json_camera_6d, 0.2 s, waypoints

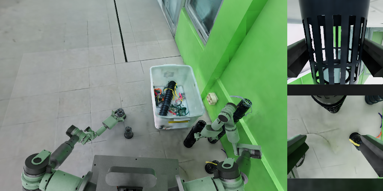R 406 301 1181, -4 56 83, 100 5 1, 75. L -200 153 1592, 62 -56 55, -78 -53 34, 66. Camera 1482, 3 -56 -83
{"right": {"position": [0.406, 0.301, 1.181], "rotation": [0.039, -0.825, 0.563, 0.998, 0.055, 0.012], "gripper": 0.075}, "left": {"position": [-0.200, 0.153, 1.592], "rotation": [-0.101, 0.634, 0.766, -0.780, -0.529, 0.335], "gripper": 0.066}}

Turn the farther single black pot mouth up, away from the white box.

{"right": {"position": [0.406, 0.301, 1.181], "rotation": [0.039, -0.826, 0.563, 0.998, 0.056, 0.012], "gripper": 0.075}, "left": {"position": [-0.195, 0.125, 1.568], "rotation": [-0.361, 0.625, 0.692, -0.729, -0.652, 0.208], "gripper": 0.064}}
